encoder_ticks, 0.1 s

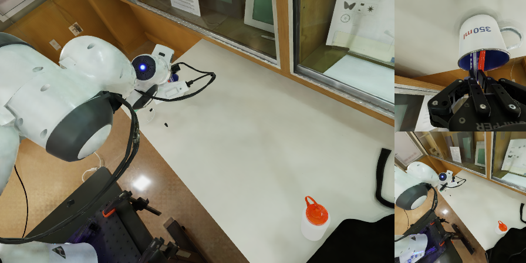R joints -14 66 44 -108 0 192 -63, 637 385 111, 36 62 -69, -87 49 -1, 14. Camera 386 -393 700, 17 60 -78, 70 -63 -33
1894,2794,2551,820,2049,4233,1328,14

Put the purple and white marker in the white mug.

1895,2795,2550,821,2046,4234,1338,0
